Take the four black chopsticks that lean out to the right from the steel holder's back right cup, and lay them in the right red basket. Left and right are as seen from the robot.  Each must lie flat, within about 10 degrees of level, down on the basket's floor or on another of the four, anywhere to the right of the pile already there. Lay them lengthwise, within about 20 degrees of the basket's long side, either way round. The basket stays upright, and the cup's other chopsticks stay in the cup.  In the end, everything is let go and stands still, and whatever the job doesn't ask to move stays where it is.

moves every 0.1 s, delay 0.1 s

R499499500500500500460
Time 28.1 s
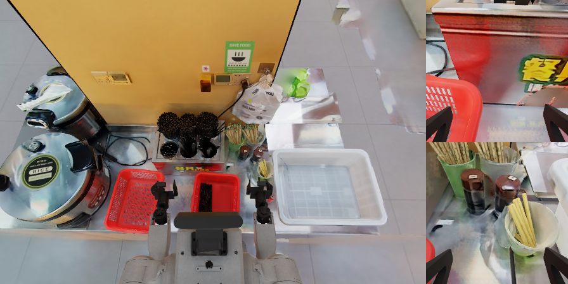C564 R561820346502540591600497499089e553804187 L434818345498538593600499502089e443804187

R499497500500500500460 L502499501
R480483506502497503460 L502499501
R461469511504494505469
R452460522506493507485
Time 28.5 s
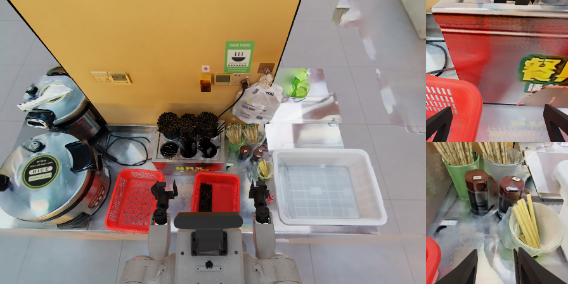C564 R556818347499540592600499502034e553805189 L434818345498538593600499502089e443804187

R457459528506494507500
R464463533505495506500e499514538
R466465534505495506500e502514541
R468467534505494505500
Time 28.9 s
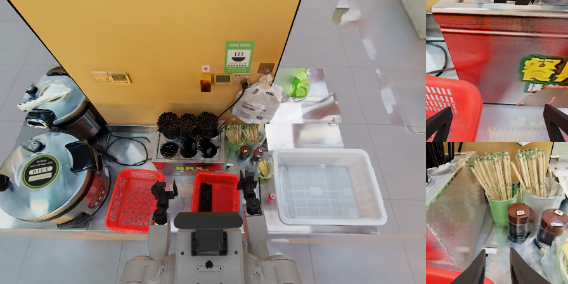C564 R539805356488533594599509510023e549808198 L434818345498538593600499502089e443804187

R471468534504495504500
R468468533504495505500
R464466533505495506500
R468467534505495506500e497506546
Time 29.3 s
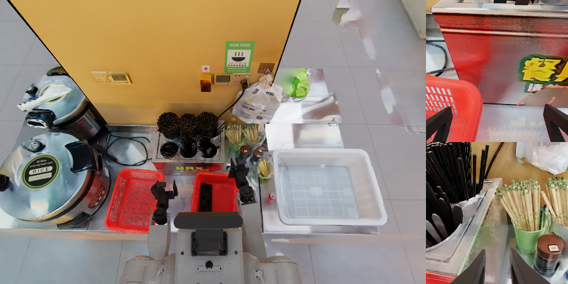C564 R526794369479527594597515518023e546813214 L434818345498538593600499502089e443804187

R472468534504495505500e503504547
R481470533504496503500
R488472531504497503500
R490481521502498502500
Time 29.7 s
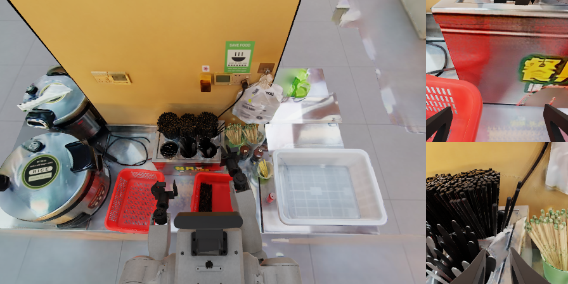C564 R513782381470519593594521526023e544814231 L434818345498538593600499502089e443804187

R493487513e508500521
R498495505e512500510
hold
R506500500
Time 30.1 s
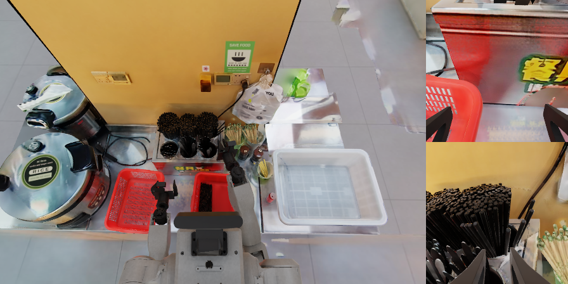C564 R509776388467516593593524529023e545814240 L434818345498538593600499502089e443804187

R502501499
hold
hold
hold
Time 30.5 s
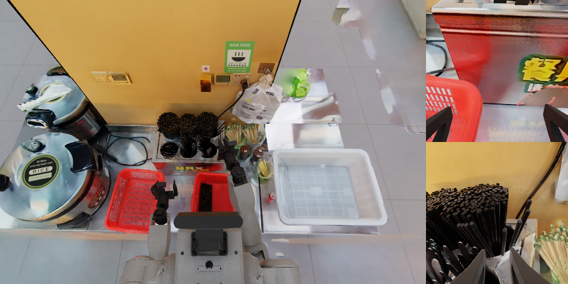C564 R509776388468517593593523528023e545814240 L434818345498538593600499502089e443804187

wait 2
R499506512
R497512523
R494514531
R492509531e505497527
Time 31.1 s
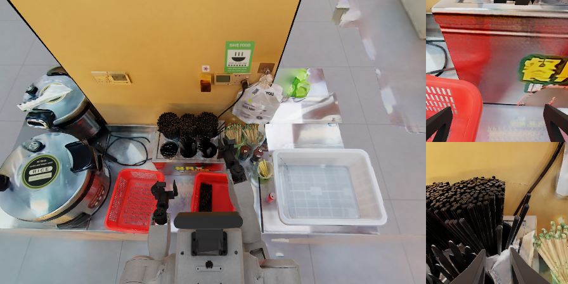C564 R509781393468519593593523527023e545814243 L434818345498538593600499502089e443804187

R492505524e507497522
R492503517
R497502512
R496501508
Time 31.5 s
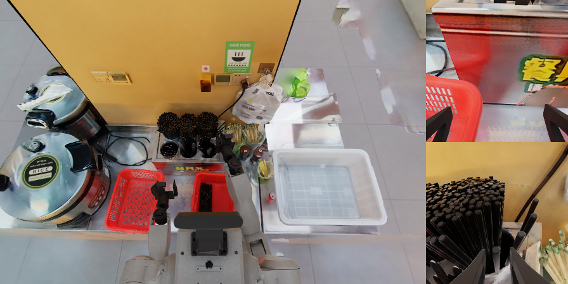C564 R506784401468518593593523528023e546813251 L434818345498538593600499502089e443804187

R497500504500500500477
R498498502501500500477e505500504
R498497501501500500490e505500503
R498497501
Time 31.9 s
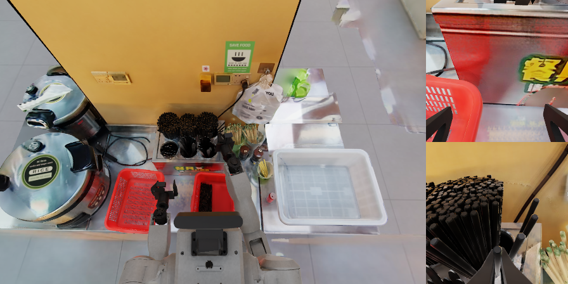C564 R506785402468518593594523527005e547813252 L434818345498538593600499502089e443804187

R499497501
R499498501
R503486496
R507475491
R513458487
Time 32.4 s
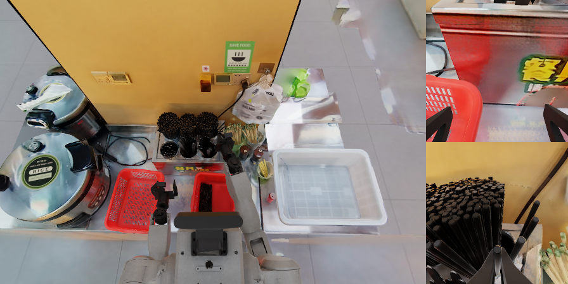C564 R506783402468518593593522528005e548813253 L434818345498538593600499502089e443804187

R519448485
R520442485
R518440486e512496519
R517442486e513495522
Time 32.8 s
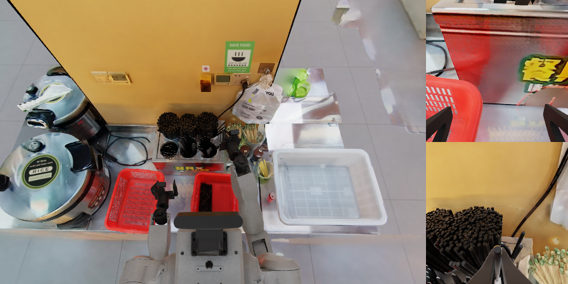C564 R513763396468518593593523528005e549812255 L434818345498538593600499502089e443804187

R518443486
R516452488
R510461490
R503479494e528494515
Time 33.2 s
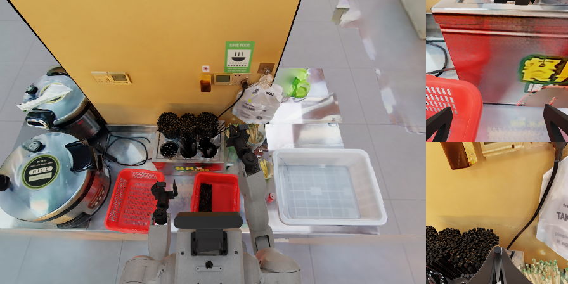C564 R520743391468517593593523527005e552810264 L434818345498538593600499502089e443804187

R503493498e523497508
R505499501
hold
hold
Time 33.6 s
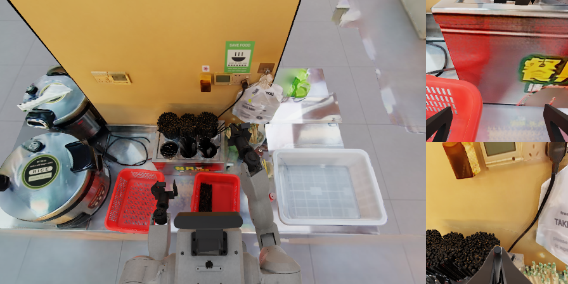C564 R521739390468517593593522528005e558809267 L434818345498538593600499502089e443804187

hold
hold
hold
R507501496
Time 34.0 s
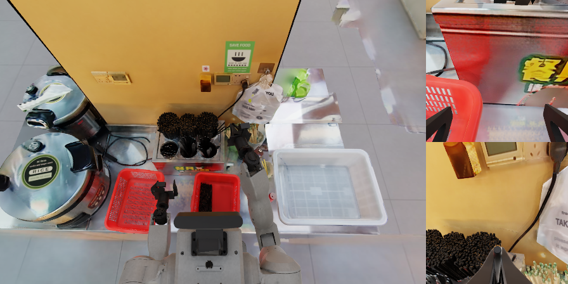C564 R521739390468517593593522528005e559809267 L434818345498538593600499502089e443804187

R515501492
R526503486e535500487
R533503483e547498483
R538504481
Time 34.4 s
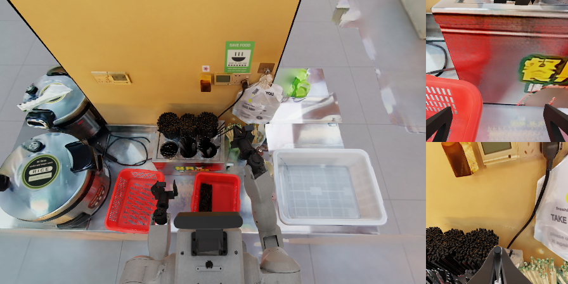C564 R524740387467517593593524529005e562809264 L434818345498538593600499502089e443804187

R539504481
R528510477498500500496e542496471
R521515474497499501496e545494466
R520522473495500499496e543493462
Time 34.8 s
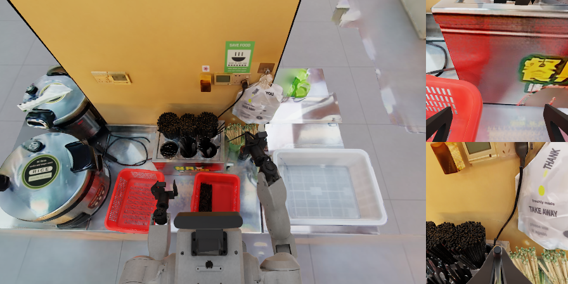C564 R538742379467518592593525529005e578809254 L434818345498538593600499502089e443804187

R518527473494501498496
R505530473493499500496
R501530473493498501496e525492462
R501530474493499501496e532487464
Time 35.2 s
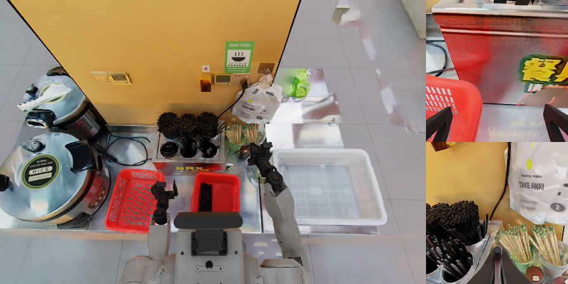C564 R544751370468525591593525526005e588807242 L434818345498538593600499502089e443804187

R503530475493499499496e534485465
R499531475492499499496
R496531476492499500496
R492530477491499501496e520487476
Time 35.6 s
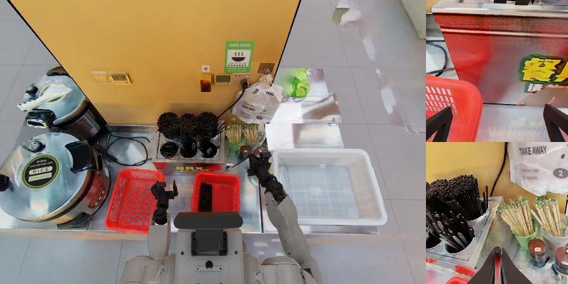C564 R543764359465535587592530525005e599803228 L434818345498538593600499502089e443804187

R490530477491499502496e526484481
R489529478491498500507
R490528480491499500500
R485530480490498501500e515489491
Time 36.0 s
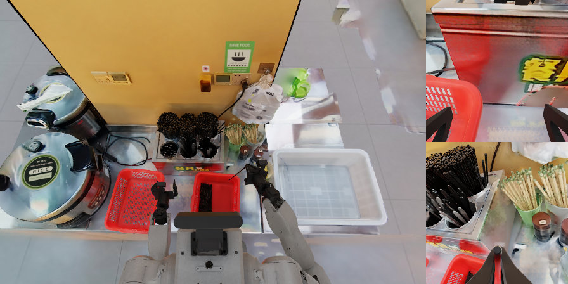C564 R539775351464544582591534522005e605799220 L434818345498538593600499502089e443804187

R484529479490498501500e522485494
R489528480491498500500
R490527481491499500500
R487529480490499501500e511492495
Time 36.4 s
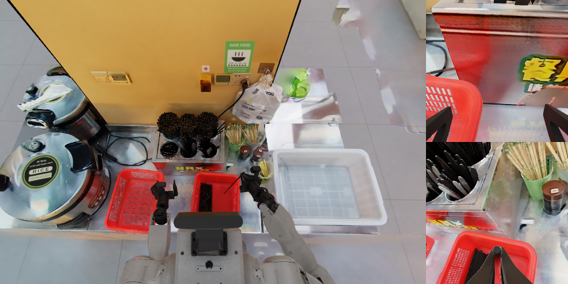C564 R534787343461555574590538519006e609796217 L434818345498538593600499502089e443804187

R484529479490498502500e515490498
R489529492492499499500
R490531504493501498500
R485528516496501500500e492510523
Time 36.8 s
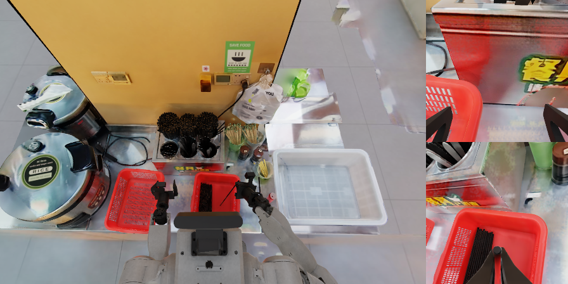C564 R527800336460564565590541515006e611795216 L434818345498538593600499502089e443804187

R488520527499502499500e494509530
R494518533500502497500
R495519533500502496500
R492526525499503495500
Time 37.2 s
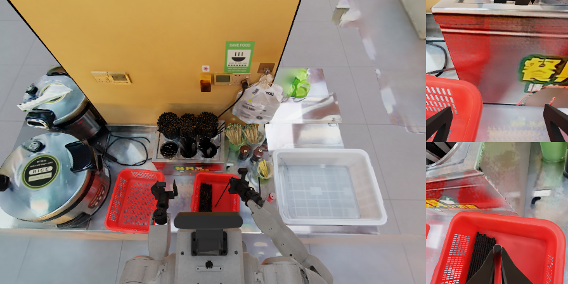C564 R521808345460565564590542513006e606799226 L434818345498538593600499502089e443804187

R488533516497503493500
R486539504496503491500
R483542496496502491500e481509505
R483539494496502492500
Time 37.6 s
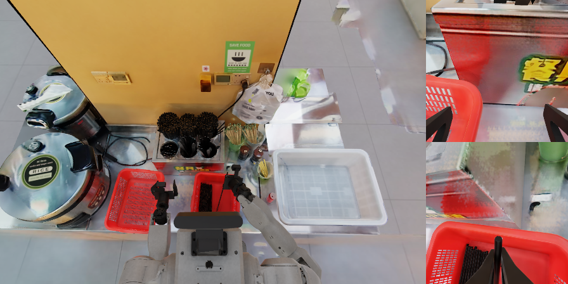C564 R515819351468570564593534509006e597804232 L434818345498538593600499502089e443804187

R485534498497502492500
R486530502498503492500
R483529501498503493500e467513498
R485533499498503494500e465512493
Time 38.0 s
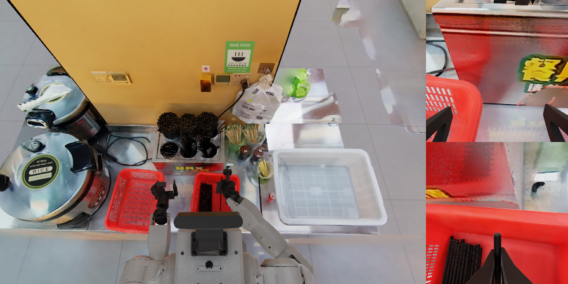C564 R509833349479575562597523505006e590807233 L434818345498538593600499502089e443804187

R485533495497502495500
R490524494497501497500
R498518498498501497500e483504492
R502517501499501496500e481505490
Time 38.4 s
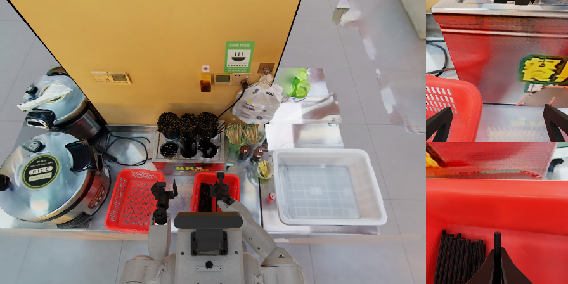C564 R504844348485579560599517503006e580811231 L434818345498538593600499502089e443804187

R498518498499501497500
R493517494
R498512496499500499500
R502509500e484503491
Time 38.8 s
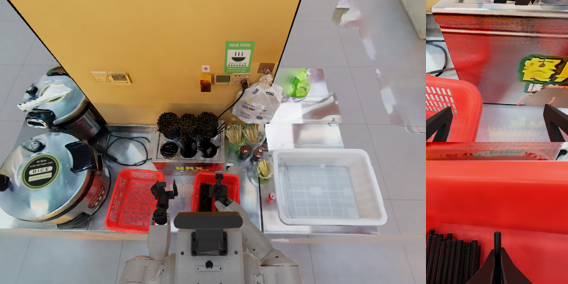C564 R503849347488580559599514502006e575812229 L434818345498538593600499502089e443804187

R501508501499501499500e481503489
R497510496
R494510495498500499500
R499508498
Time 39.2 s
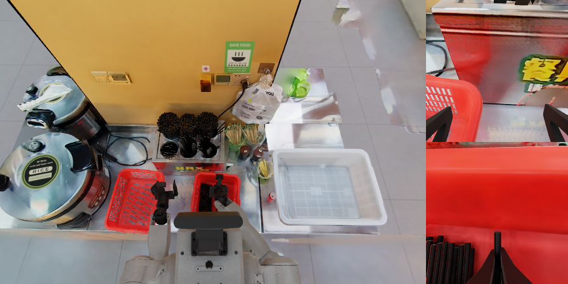C564 R504852348490580559599512500006e570813226 L434818345498538593600499502089e443804187

R501504500e491501495
R502502500e492501494
hold
R499501498
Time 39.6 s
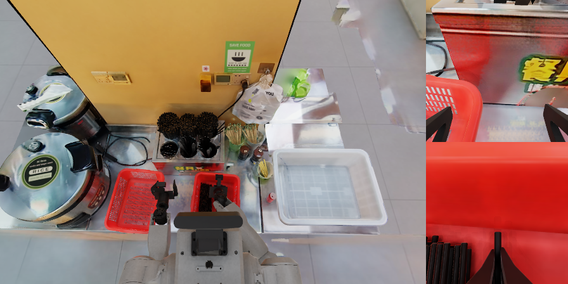C564 R504854347492580559599511500006e568813225 L434818345498538593600499502089e443804187

hold
hold
R502494501501499500514
R503488501502498500510
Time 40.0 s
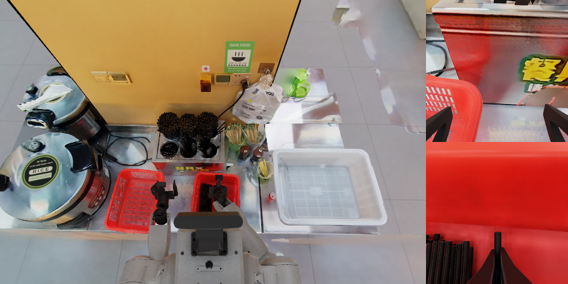C564 R503854347491581559599511500007e568813224 L434818345498538593600499502089e443804187

R506466504505495500515
R510448507508492500509e518497499
R514438511511492502506e523495501
R517439512512494502500
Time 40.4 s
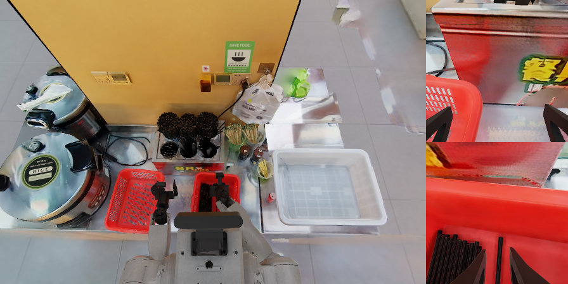C564 R504843348486577562599511508023e572812224 L434818345498538593600499502089e443804187

R520444513514496505500
R525446518516499507500
R530448523518502508500
R527450523518502509500
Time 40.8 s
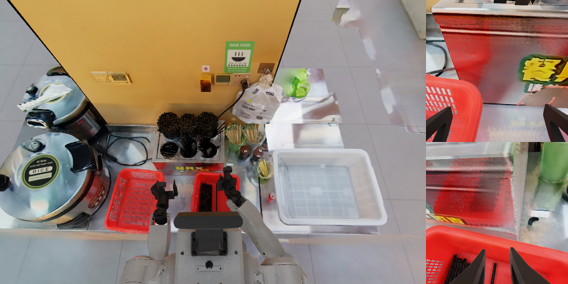C564 R511820354476563574597517516023e583809226 L434818345498538593600499502089e443804187

R519456529517501509500
R514460537518500508500
R507468539516499506500
R504476538513499504500
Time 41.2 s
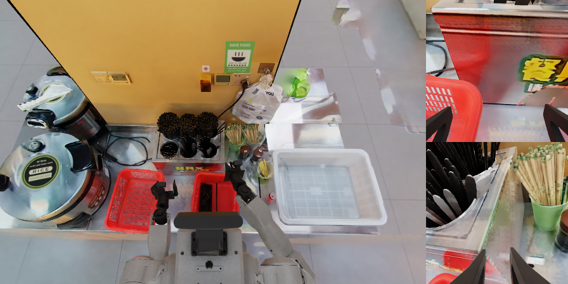C564 R519800367470536588594526521023e592806230 L434818345498538593600499502089e443804187

R500481535510499504500
R499481535510499503500
R496479534510499503500
R494480531509499503500e487503524
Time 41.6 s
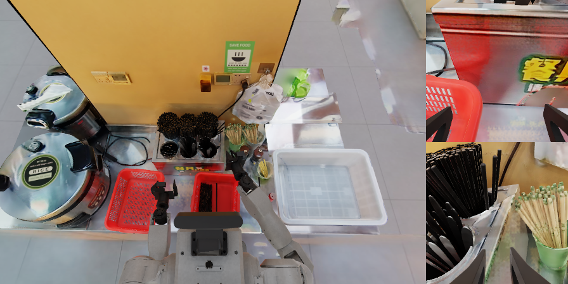C564 R519793381467521592592527527023e591807239 L434818345498538593600499502089e443804187

R496485521506499503500
R493483522505500503500
R491478527506500502500
R493478525504500501500
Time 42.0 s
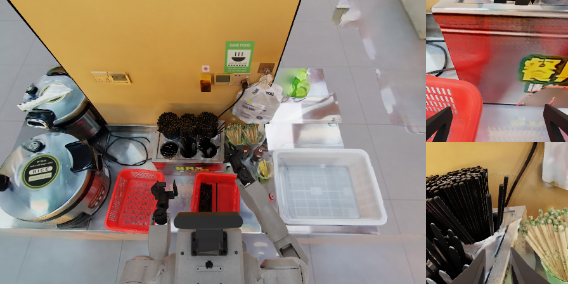C564 R517788390465513593591528530023e587807246 L434818345498538593600499502089e443804187

R494480517503499501500
R497490507
R498499502
R499502500
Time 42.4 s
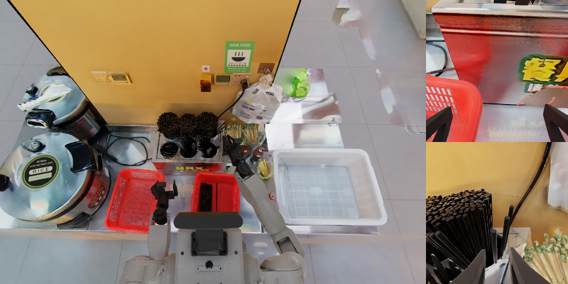C564 R515781396465508593591527532023e585807253 L434818345498538593600499502089e443804187

hold
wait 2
R492503511
R486505522
R484503526
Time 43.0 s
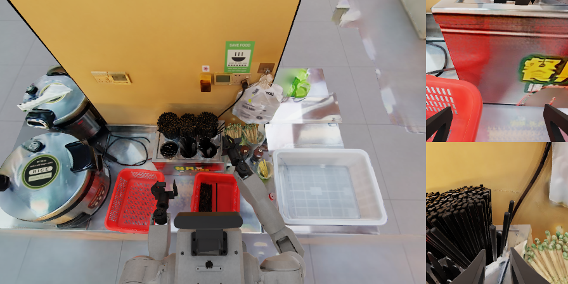C564 R513784398465510593591528532023e583807255 L434818345498538593600499502089e443804187

R489498525
R495498517
R498498511
R499499504500501500477
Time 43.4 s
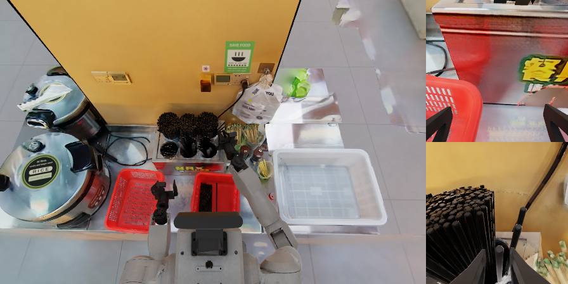C564 R509785406464510593591528532023e578807262 L434818345498538593600499502089e443804187

R499499501500501500477
R500498500501500500490
R500498500501500500495
R500499500500500500495
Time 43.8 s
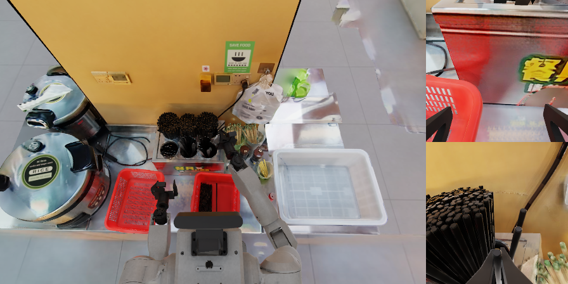C564 R509785407465510593591528531006e578807263 L434818345498538593600499502089e443804187

R500499500500500500495
R505488497
R510477493
R517458489
R525447489
R525442489e506497504
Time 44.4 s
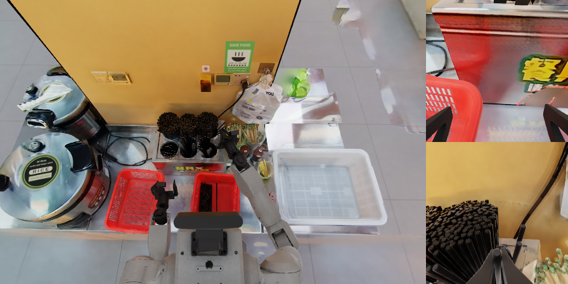C564 R512775403464510593590529532006e579806263 L434818345498538593600499502089e443804187

R522442489e502497507
R520444489
R519445488
R517453491
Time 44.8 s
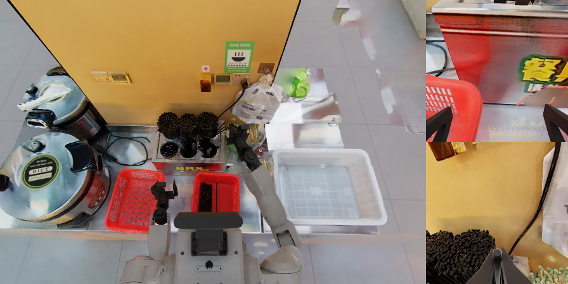C564 R521753399464511593591528532006e582805265 L434818345498538593600499502089e443804187

R515461493
R507479496
R503492499
hold
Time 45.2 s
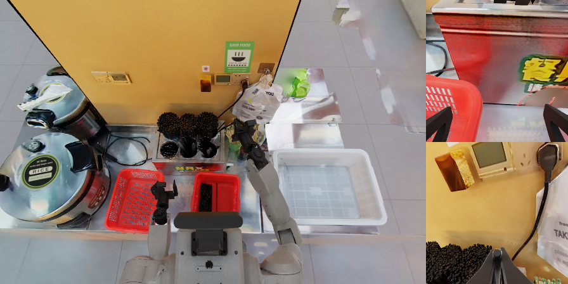C564 R525740396464509593590528532006e582803269 L434818345498538593600499502089e443804187

R502501501
R502501501
R502501500
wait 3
R511501493
R522501487
R530503482
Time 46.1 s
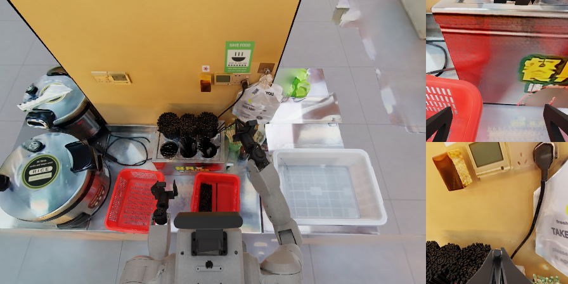C564 R527740396465509593590529532006e583803269 L434818345498538593600499502089e443804187

R530504480e536494473
R527507477e538492470
R529509476499500499495
R523515474497500499495
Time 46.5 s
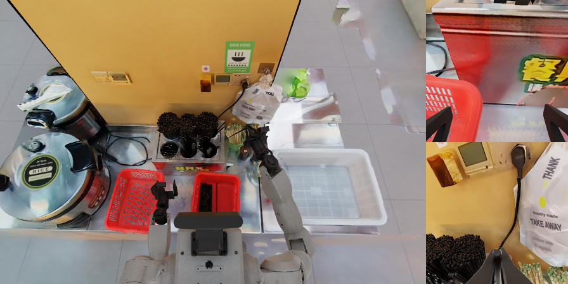C564 R539741389465510593590529531006e594802259 L434818345498538593600499502089e443804187

R512522472495498500495
R502527471494498500495e521494463
R502529472493499500495e521492464
R502528473494499499495
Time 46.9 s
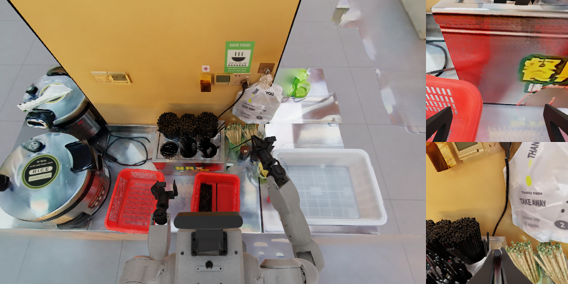C564 R546750377464516592590531530006e602801244 L434818345498538593600499502089e443804187

R500528473494499499495
R496529473492499500495
R495529474491499500495e512492472
R493529476492499500495e514490476
